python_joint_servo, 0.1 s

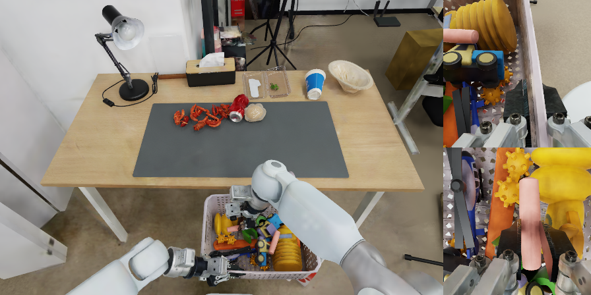R joints -75 -75 63 99 94 -22 -68, 363 -23 -29, -2 27 -96, 99 11 1, 18. L joints 50 51 -46 -138 -116 1 45, 214 -29 -18, 4 -82 -57, -99 3 -10, 4. Camera -3 -14 863, 62 5 -78, 2 -100 -5
right.servo_j([-1.309, -1.304, 1.098, 1.728, 1.645, -0.392, -1.190])
right.gripper.move(0.018)
left.servo_j([0.881, 0.895, -0.795, -2.414, -2.018, 0.024, 0.785])
left.gripper.move(0.004)

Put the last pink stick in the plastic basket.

right.servo_j([-1.322, -1.313, 1.104, 1.738, 1.641, -0.381, -1.175])
right.gripper.move(0.000)
left.gripper.move(0.000)
